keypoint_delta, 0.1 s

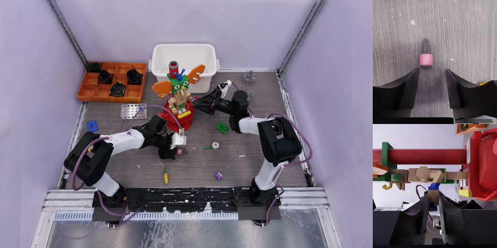R 45 755 538, -91 -1 41, -1 100 1, 18. L -53 935 377, 71 70 -5, -3 -4 -100, 49. Camera 968, 0 87 49, 100 0 0

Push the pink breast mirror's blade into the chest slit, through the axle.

R500500500500518500500482500 L511502506504500512502496503
